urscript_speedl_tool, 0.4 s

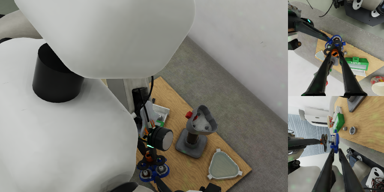R 34 722 261, -40 33 86, 20 94 -27, 7. L 10 685 313, 22 94 -25, -81 32 49, 17. Camera 819, 0 83 56, 100 0 0

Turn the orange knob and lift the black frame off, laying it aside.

speedl(in_tool([-0.001, -0.001, 0.001, 0.00, 0.00, 0.00]), a=5) # right
rq_move(255) # right
speedl(in_tool([-0.036, 0.037, -0.026, -0.05, -0.06, -0.24]), a=5) # left
rq_move(255) # left
